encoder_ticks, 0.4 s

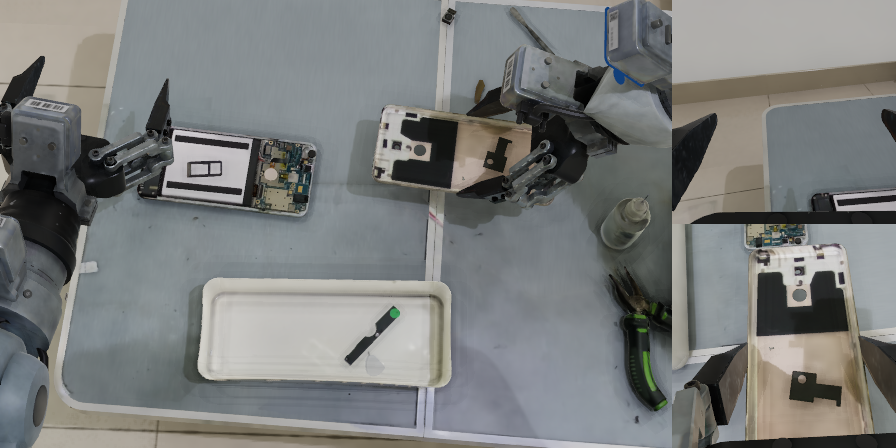R joints -8 42 -37 85 25 -25 -58, 505 -91 65, 7 61 -79, 99 -11 1, 71. L joints 78 -78 -31 -115 -10 24 5, 541 207 124, 95 -15 -27, -15 -99 0, 101. Camera 147 19 872, 34 0 -94, 3 -100 1
1962,2529,1624,3019,2333,1766,1394,71,2932,1156,1691,739,1936,2326,2103,101

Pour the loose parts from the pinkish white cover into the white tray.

1970,2537,1599,3056,2309,1796,1351,52,2932,1156,1691,739,1936,2326,2103,101
